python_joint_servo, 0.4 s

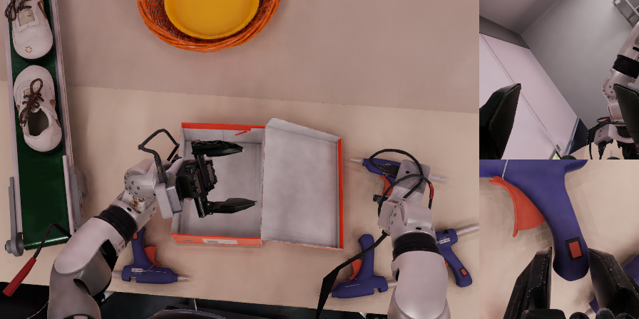R joints -65 -51 78 48 108 43 -23, 346 -292 28, 31 -25 -92, -23 -96 18, 28. L joints -54 32 -55 39 -61 -70 -54, 291 -6 290, 2 -87 49, -74 -34 -58, 72. Camera 78 -32 1002, 32 5 -95, 14 -99 0
right.servo_j([-1.139, -0.894, 1.358, 0.831, 1.879, 0.744, -0.402])
right.gripper.move(0.028)
left.servo_j([-0.935, 0.558, -0.963, 0.675, -1.072, -1.221, -0.945])
left.gripper.move(0.072)

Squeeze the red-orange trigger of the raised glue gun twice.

right.servo_j([-1.081, -0.834, 1.233, 0.945, 1.699, 0.770, -0.297])
right.gripper.move(0.000)
left.servo_j([-0.934, 0.558, -0.963, 0.675, -1.072, -1.220, -0.946])
